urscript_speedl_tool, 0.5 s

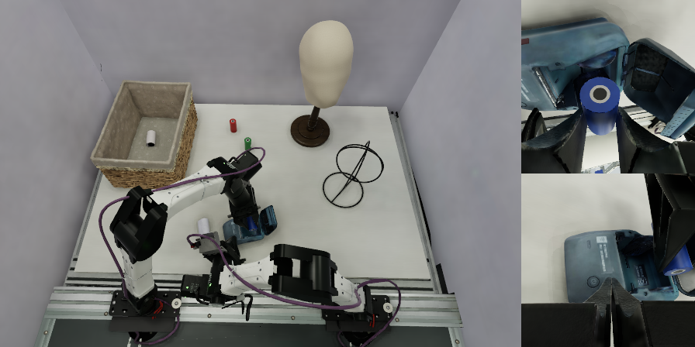R -82 934 320, 5 20 98, 89 -45 4, 0. L -24 915 362, 28 96 -6, 94 -26 20, 26. Camera 991, 0 86 51, 100 0 0

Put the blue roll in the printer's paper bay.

speedl(in_tool([0.000, -0.001, -0.001, 0.00, 0.00, 0.01]), a=5) # right
rq_move(255) # right
speedl(in_tool([-0.006, -0.006, 0.011, 0.03, -0.06, 0.00]), a=5) # left
rq_move(228) # left
